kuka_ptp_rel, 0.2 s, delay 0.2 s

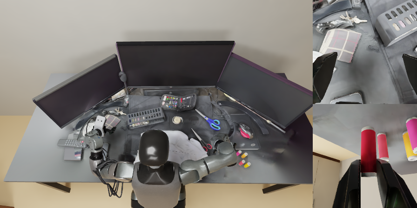R joints -73 -86 98 2 7 57 66, 150 -426 85, -35 -51 -78, 81 -58 2, 15. L joints -21 55 37 -23 -5 83 -67, 282 298 172, 73 -25 -63, -30 -95 4, 82. Camera -188 -16 1130, 55 4 -83, 5 -100 -1

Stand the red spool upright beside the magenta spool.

R: PTP_REL {A1 1.30, A2 1.80, A3 0.71, A4 3.10, A5 -0.07, A6 -1.37, A7 -0.32}
R: GRIP(0.0)
L: GRIP(81.8)
